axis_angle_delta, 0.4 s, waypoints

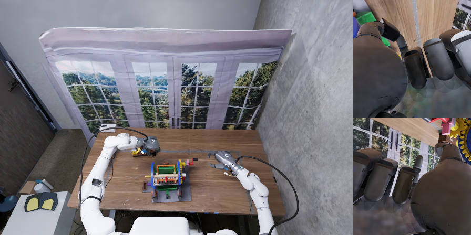R 528 -255 234, 32 48 -81, -92 -5 -39, 28, tips -72 -142 226, -70 -179 227, -35 -148 128, -15 -150 123, 1 -156 117. L 594 125 223, 26 15 -95, 56 -83 2, 26, tips -57 153 219, -57 188 220, -27 155 120, -5 155 118, 13 161 109. Camera -129 -55 1312, 70 1 -71, 1 -100 -1

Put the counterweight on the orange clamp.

right position: 0.1 -0.1 0.0; rotation: 0.05 -0.66 -0.75 0.2; gripper: 3.0; thumb: 0.0 0.0 0.0; index: 0.0 0.0 0.0; middle: 0.0 0.0 0.0
left position: -2.9 -3.3 2.3; rotation: 0.04 -0.07 -1.00 18.1; gripper: 0.0; index: 0.0 0.0 0.0; middle: 0.0 0.0 0.0; little: 0.0 0.0 0.0
